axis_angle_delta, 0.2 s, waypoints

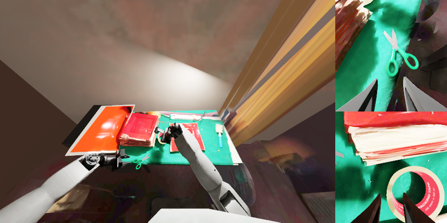R 505 101 63, 13 47 -87, 96 -27 -1, 33. L 359 327 55, 23 -66 -72, -94 -33 0, 39. Base. Camera 159 59 742, 69 0 -72, 0 -100 -1

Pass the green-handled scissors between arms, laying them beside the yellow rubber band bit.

right position: 0.5 -0.8 2.3; rotation: 0.45 -0.65 -0.61 1.3; gripper: 3.4
left position: 0.0 0.0 0.0; rotation: 0.68 -0.39 0.62 0.1; gripper: 4.0
base: 0.0 0.0 0.0
